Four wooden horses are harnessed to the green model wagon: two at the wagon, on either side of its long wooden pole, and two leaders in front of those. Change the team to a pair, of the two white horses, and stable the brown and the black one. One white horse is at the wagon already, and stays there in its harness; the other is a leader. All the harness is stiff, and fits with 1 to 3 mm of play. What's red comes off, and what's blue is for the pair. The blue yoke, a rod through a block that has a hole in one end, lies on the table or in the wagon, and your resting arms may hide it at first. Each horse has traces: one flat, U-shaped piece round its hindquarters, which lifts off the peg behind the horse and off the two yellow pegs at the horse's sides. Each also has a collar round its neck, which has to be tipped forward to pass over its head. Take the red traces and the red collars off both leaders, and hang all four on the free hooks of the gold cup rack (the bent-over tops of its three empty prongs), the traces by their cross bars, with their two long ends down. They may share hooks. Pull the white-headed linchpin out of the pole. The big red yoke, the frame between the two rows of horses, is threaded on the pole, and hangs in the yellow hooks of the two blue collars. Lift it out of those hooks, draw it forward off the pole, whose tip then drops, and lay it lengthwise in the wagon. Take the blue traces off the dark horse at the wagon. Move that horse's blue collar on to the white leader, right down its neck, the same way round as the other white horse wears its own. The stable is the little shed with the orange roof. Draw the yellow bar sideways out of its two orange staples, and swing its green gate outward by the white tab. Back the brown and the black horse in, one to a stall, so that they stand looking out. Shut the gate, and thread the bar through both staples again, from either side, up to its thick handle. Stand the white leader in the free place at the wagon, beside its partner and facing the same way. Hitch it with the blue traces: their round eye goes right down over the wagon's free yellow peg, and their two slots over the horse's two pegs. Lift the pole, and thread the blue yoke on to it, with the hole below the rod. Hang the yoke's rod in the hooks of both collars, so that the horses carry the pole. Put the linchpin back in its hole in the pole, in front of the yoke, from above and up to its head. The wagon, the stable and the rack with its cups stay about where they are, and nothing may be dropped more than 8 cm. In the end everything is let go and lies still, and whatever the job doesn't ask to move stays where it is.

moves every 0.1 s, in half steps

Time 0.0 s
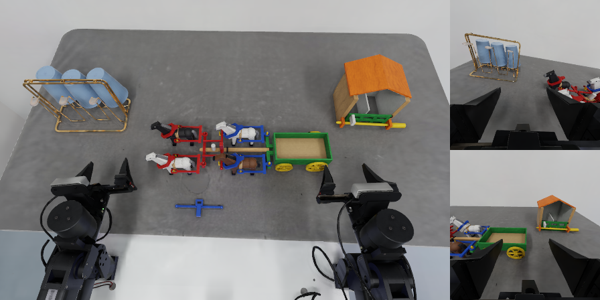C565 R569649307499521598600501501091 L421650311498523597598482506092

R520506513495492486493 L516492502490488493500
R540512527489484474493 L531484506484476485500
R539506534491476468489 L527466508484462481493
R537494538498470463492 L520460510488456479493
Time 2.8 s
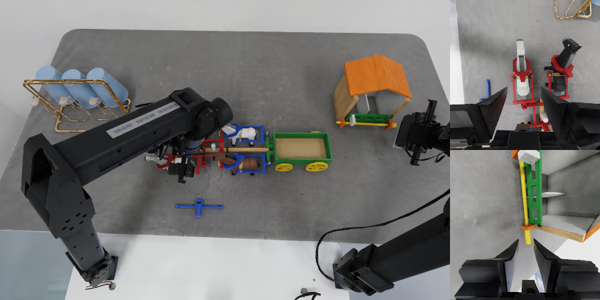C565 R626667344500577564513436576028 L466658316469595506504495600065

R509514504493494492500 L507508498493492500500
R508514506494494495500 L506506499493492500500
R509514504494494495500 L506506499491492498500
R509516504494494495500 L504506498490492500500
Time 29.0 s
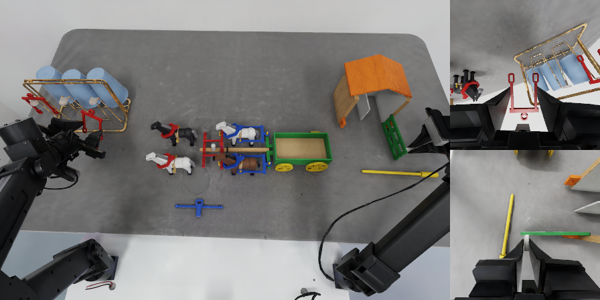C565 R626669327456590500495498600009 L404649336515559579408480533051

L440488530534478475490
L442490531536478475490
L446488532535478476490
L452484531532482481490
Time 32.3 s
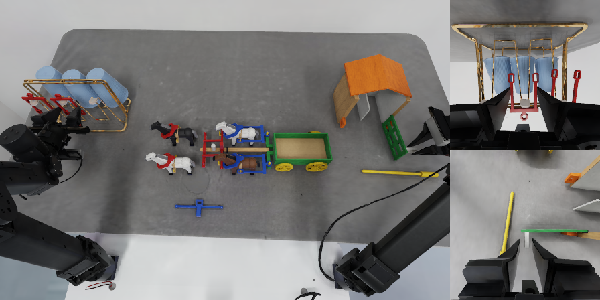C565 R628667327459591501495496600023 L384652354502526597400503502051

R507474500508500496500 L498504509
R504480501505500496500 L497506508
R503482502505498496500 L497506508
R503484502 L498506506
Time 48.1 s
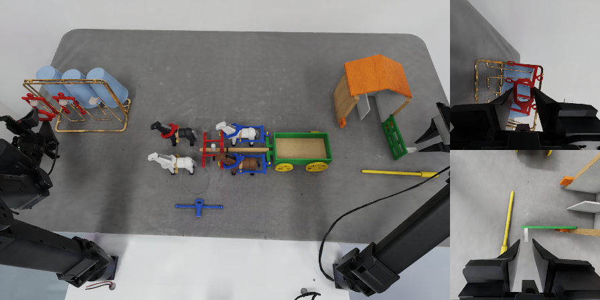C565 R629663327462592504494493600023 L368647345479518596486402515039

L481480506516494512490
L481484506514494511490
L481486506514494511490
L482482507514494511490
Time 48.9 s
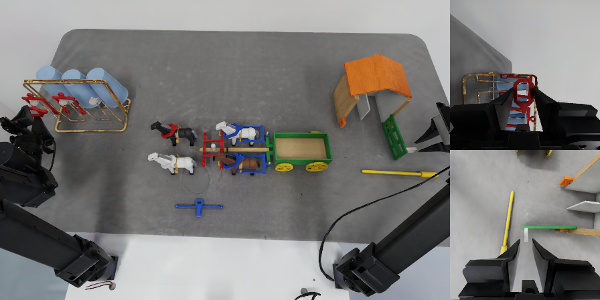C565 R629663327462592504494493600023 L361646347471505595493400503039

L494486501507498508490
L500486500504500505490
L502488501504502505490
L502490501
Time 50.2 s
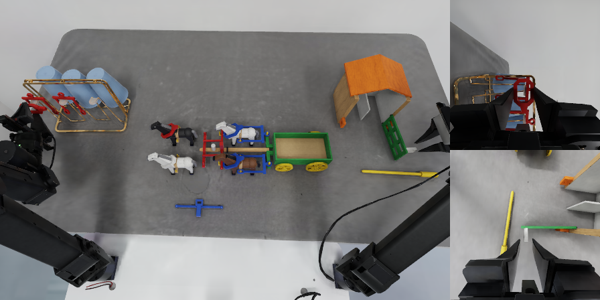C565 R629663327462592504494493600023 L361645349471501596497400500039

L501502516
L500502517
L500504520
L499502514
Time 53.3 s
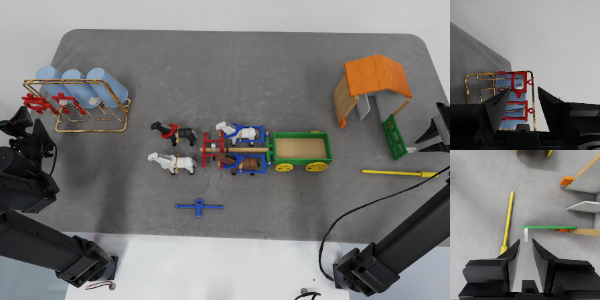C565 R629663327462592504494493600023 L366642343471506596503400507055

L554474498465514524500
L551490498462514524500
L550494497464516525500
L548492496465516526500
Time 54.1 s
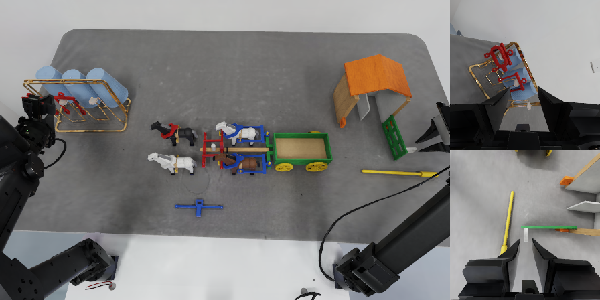C565 R629663327462592504494493600023 L385634343487537592542418539055

L542496494471520528500
L542496494471522528500
L540498493474524528500
L539498494474524528500
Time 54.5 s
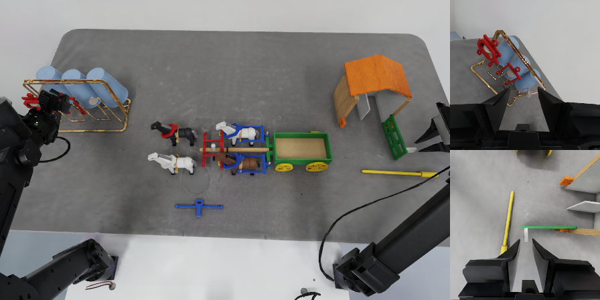C565 R629663327462592505494493600023 L393633343493550586561434544055

L539498494476526529500
L539496494477526528500
L538500493477526528500
L536500495477528528500
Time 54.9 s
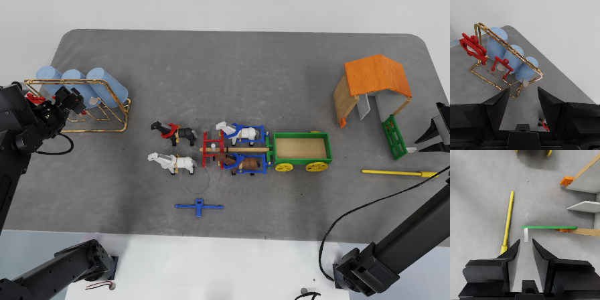C565 R629663327462592505494493600023 L401632342498562579579453539055

L535500494478528526496
L535500494478530526500
L535502494479530524500
L535504494481530526500
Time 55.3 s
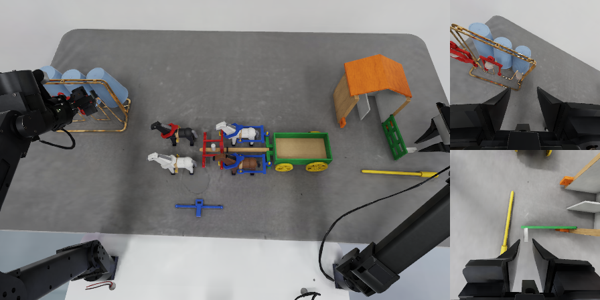C565 R629663327462592505494493600023 L408633342502572569592471527052

L535504494481530526500
L535502494482532524500
L534504495482532524500
L534504495482532524500
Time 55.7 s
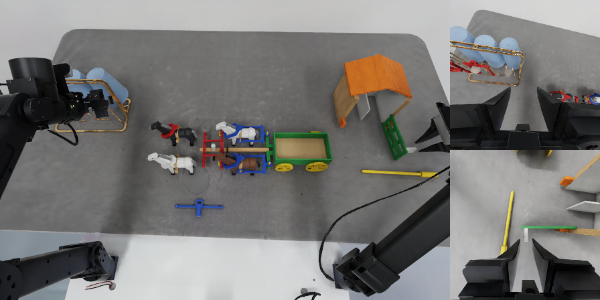C565 R629663327462592505494493600023 L415634342504580560599489509052

L534506495483534522500
L532506494483534522500
L533506492483534522500
L532506494482534521500
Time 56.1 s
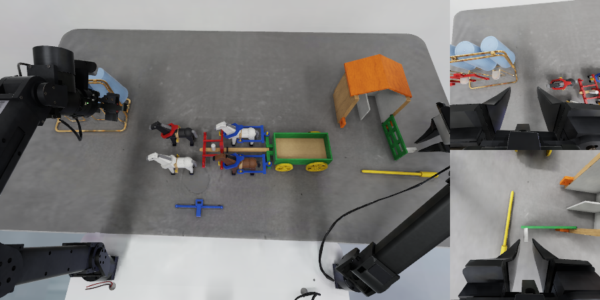C565 R629663327462592505494493600023 L422635342504587550599503486052

L532508494483534520500
L530510493483534520500
L532510494484536518500
L532510494484536518500
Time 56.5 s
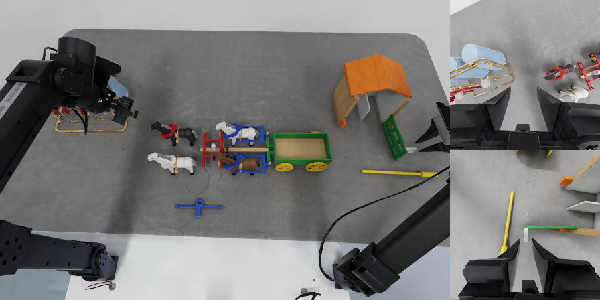C565 R629663327462592505494493600023 L428637342503592539592513463052

L532510494484536518500
L532510494484536518500
L530512493484536518500
L530514493482538517500
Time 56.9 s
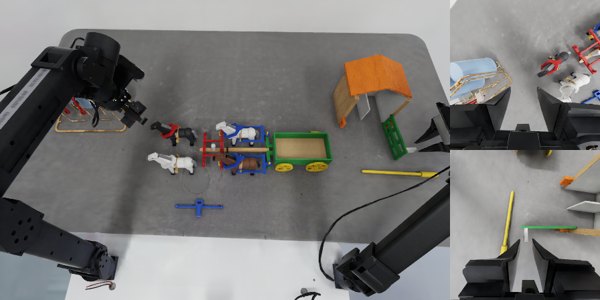C565 R629663327462592505494493600023 L434640342500596529578519440052

L530514493484538515500
L530516493484538515500
L530516493484536515500
L530518493484536515500
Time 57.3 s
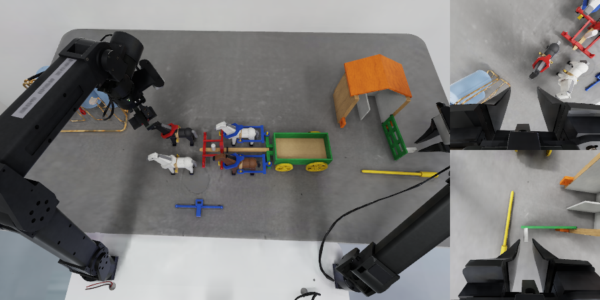C565 R629663327462592505494493600023 L441643342496598520559519421052

L529518492484538515500
L529520492482538514500
L529520492482536514500
L524518491483530512500
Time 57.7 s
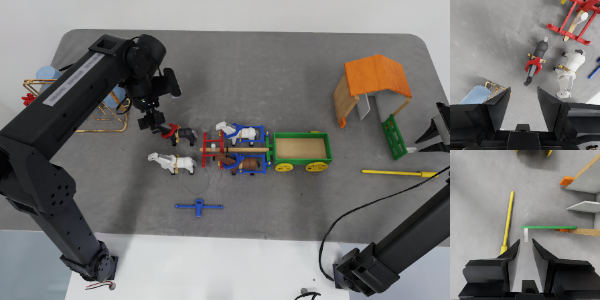C565 R629663327462592505494493600023 L446647342491599513536515408052

L517514490486524509500
L512512491488518506500
L510510493491514506500
L510510493492514504500
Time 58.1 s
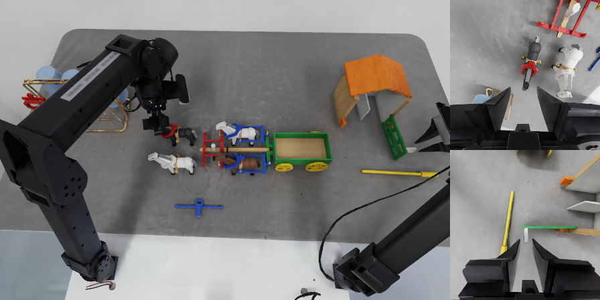C565 R629663327462592505494493600023 L449650341487599509523511403052

L510510493492512504500
L510510493492512504500
L508508493492510504500
L505504494493506502500
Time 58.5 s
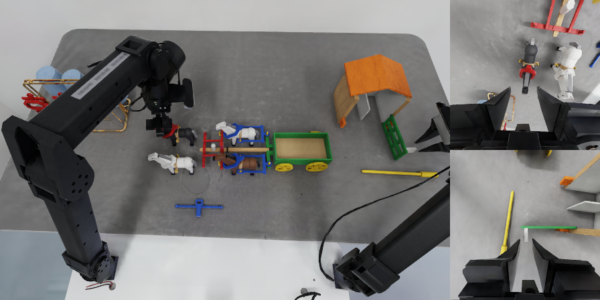C565 R629663327462592505494493600023 L451651341485599507515509402052

L500500493
L500500493
L500500493
L500500493
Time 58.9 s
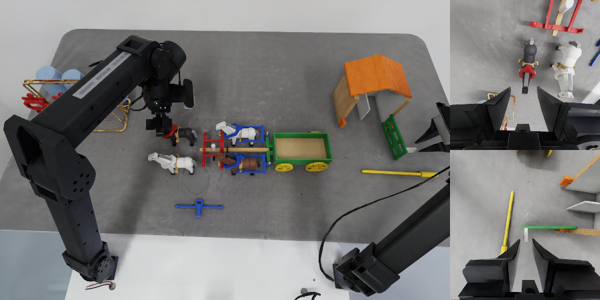C565 R629663327462592505494493600023 L451651341485599506514508401052

L500500493
L501500496
hold
hold
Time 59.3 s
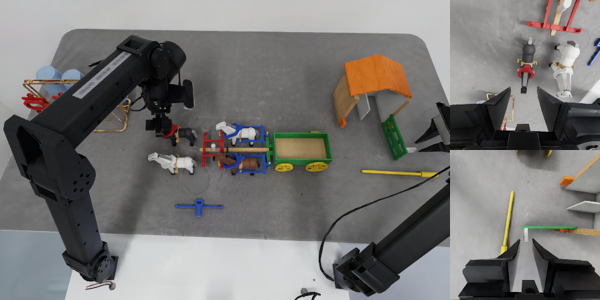C565 R629663327462592505494493600023 L451651341485599505514507401052

hold
hold
L506506499497504500500
L510510500496510502500
L511512498495512504500
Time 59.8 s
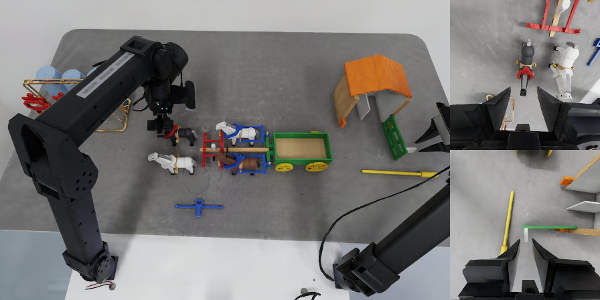C565 R629663327462592505494493600023 L452653340485599504512506401052

L510512500495514504500
L507510500494514505500
L507512500495516506500
L503508500496510505500
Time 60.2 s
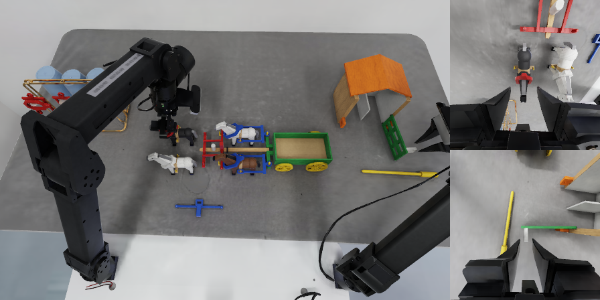C565 R629663327462592505494493600023 L454655340483599501504502400052

L499502502500506503500
hold
hold
hold
hold
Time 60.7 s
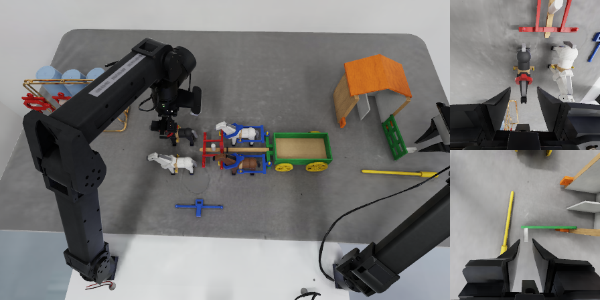C565 R629663327462592505494493600023 L454655340482598502502502400052

hold
hold
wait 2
L498514499
L497526500
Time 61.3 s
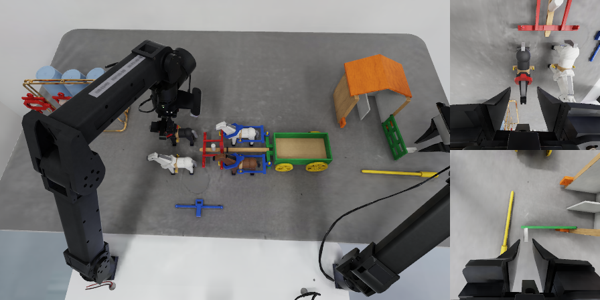C565 R629663327462592505494493600023 L454656340482598502502502400052

L498528503498500499500
L499522504
L499522502
L500522500
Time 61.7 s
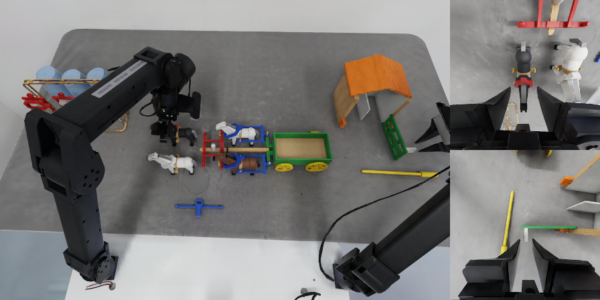C565 R629663327462592505494493600023 L453660340482598502502502400052

L499520502
L499516502
L500514500
L500514500
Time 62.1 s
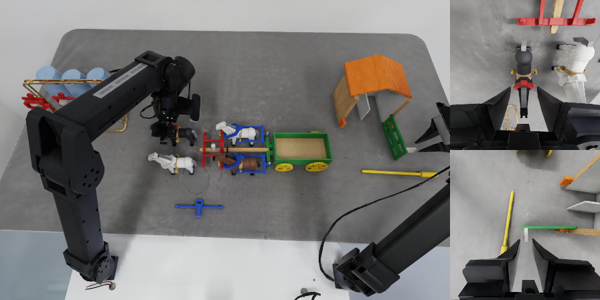C565 R629663327462592505494493600023 L453662340482598502502502400052

L500512500
L500510500
L500508500
L501506498
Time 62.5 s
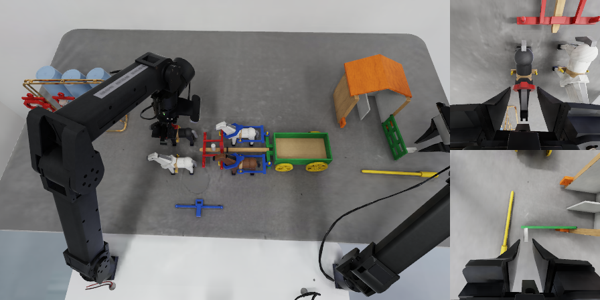C565 R629663327462592505494493600023 L453663341482598502502502400052

L501506498
L501506498
L501504498
hold
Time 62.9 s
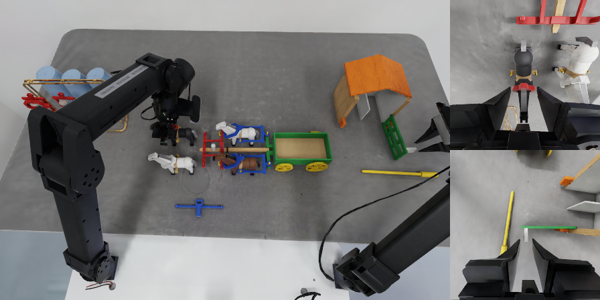C565 R629663327462592505494493600023 L453664340482598502502502400052

L500502500500498500475
L502500501500498500475
L500500500500500500486
L500500500500500500489
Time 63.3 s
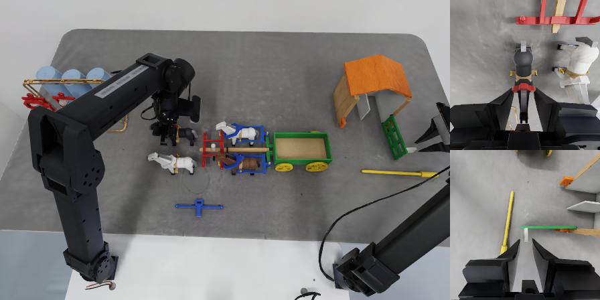C565 R629663327462592505494493600023 L453664340482598501502502400039

L500500500500500500489
L500500500500500500489
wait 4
L493490500
L487482500
L481474498499500494490
L480470500500500490490
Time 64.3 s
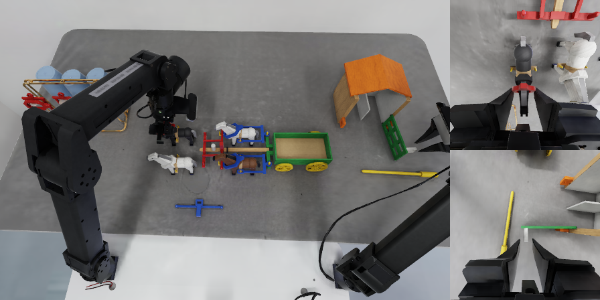C565 R629663327462592505494493600023 L450662340484599501503501400039

L486474499500502480490
L492482497500504473490
L496486499501504468490
L500488503501504468490
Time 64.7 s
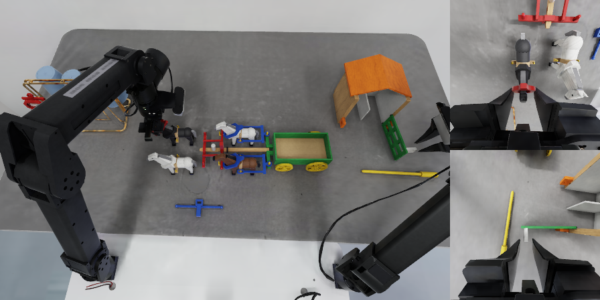C565 R629663327462592505494493600023 L448659340501600500504500400039

L502490501501504468490
L503490500501504468490
L504488501503502470490
L503490502504502468490
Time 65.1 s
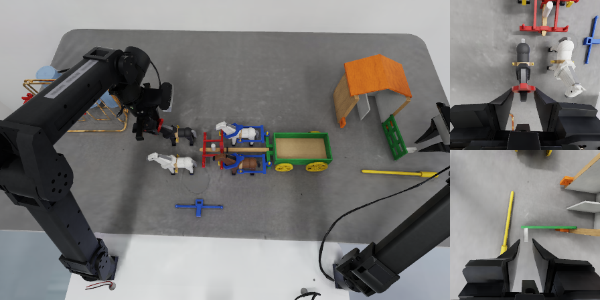C565 R629663327462592505494493600023 L447658340520598500504499400039

L503492502502504467490
L503492502502504467490
L504492501502504467490
L503494500504504468490
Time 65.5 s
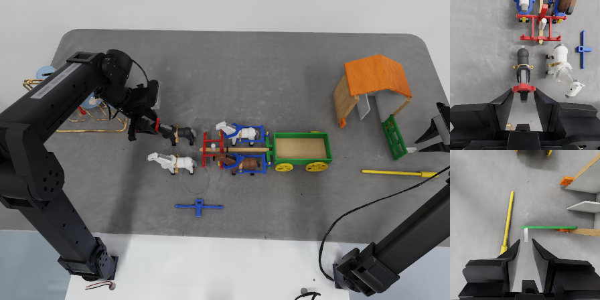C565 R629663327462592505494493600023 L447658340540592500504498400039

L502496501504504468490
L502496501504504468490
L499498502504504468490
L494502501503502470490
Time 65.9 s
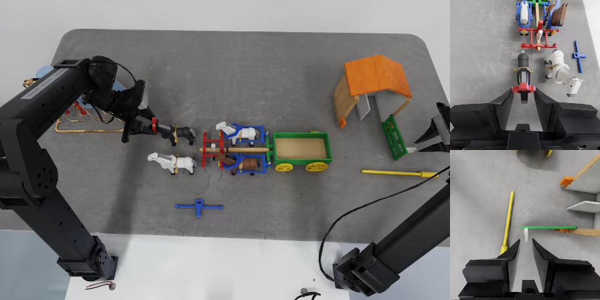C565 R629663327462592505494493600023 L446658340557582501504499400039

L486504499501502478490
L477504500501504486490
L472502497500504493490
L468498496
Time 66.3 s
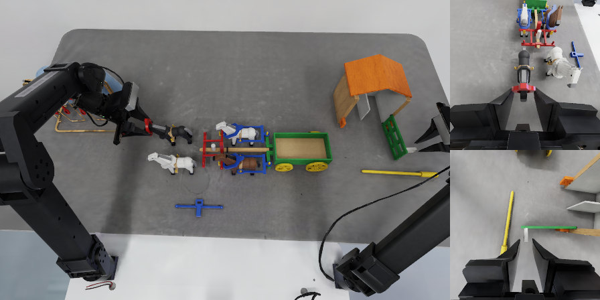C565 R629663327462592505494493600023 L441659340564577501504498400039

L480492497502502501490
L491490498502502504490
L497478498501502516490
L497466498501502528490
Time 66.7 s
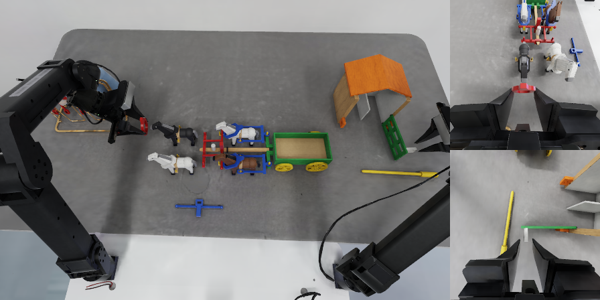C565 R629663327462592505494493600023 L438657341559581501503499400039

L496460495500502533490
L494464495499500532490
L489466494500496533490
L486464495502496534490
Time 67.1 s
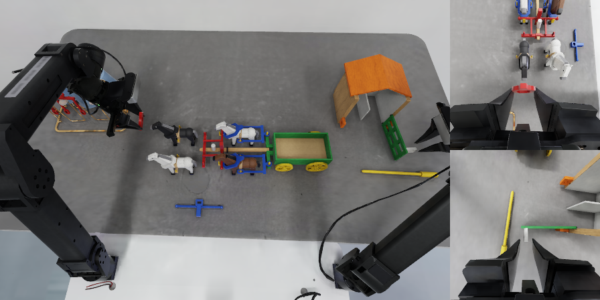C565 R629663327462592505494493600023 L437651341541591502503501400039

L477464498510490530490
L468466499518484526490
L459470504526480525490
L456474509532478524490
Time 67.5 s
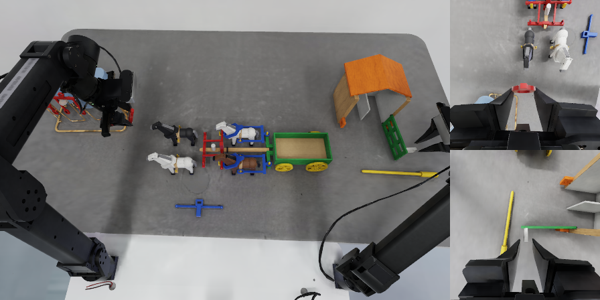C565 R629663327462592505494493600023 L432645340525596516511513402039

L454480511533478522490
L452480514536478522490
L451480516536476522490
L450480517538476523490
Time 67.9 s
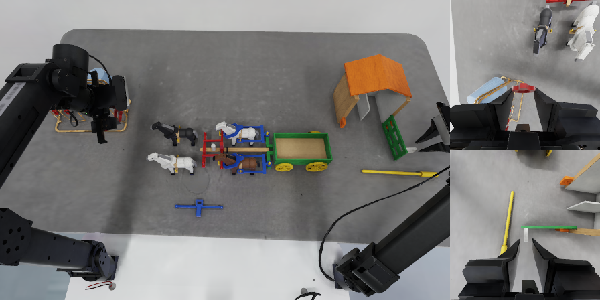C565 R629663327462592505494493600023 L423643341508592537520535409039

L450480517538476523490
L450480517538476523490
L450480517538476523490
L450480517538476523490
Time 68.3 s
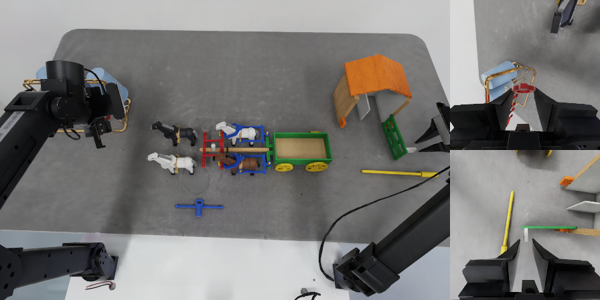C565 R629663327462592505494493600023 L414642342488583555526556421039

L451480516539476522490
L452480517539476522490
L452480517540476523490
L452478517540476523490
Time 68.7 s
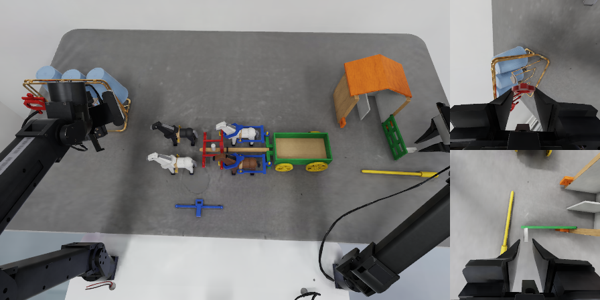C565 R629663327462592505494493600023 L406642343469568567526574438039

L451478516542476521490
L451478516543476522490
L449478514542476524490
L449476514542474524490
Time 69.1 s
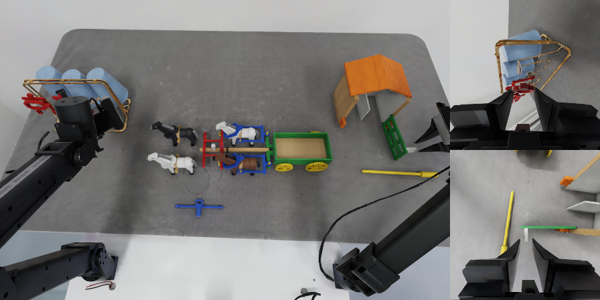C565 R629663327462592505494493600023 L398643344452547574522588458039

L449480512542474524490
L448480509544474525490
L452480507542476524490
L458478506538480519490
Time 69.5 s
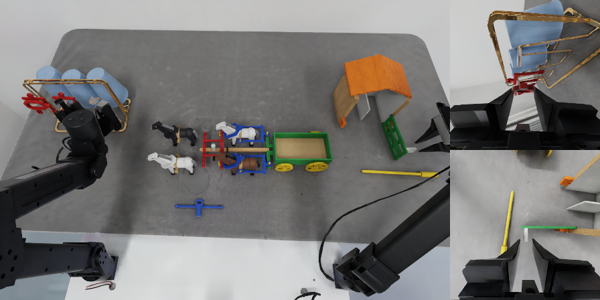C565 R629663327462592505494493600023 L389645346437524574513597479039

L465478504534482515490
L472480501528486513490
L478482499523488510490
L480484497521488508490
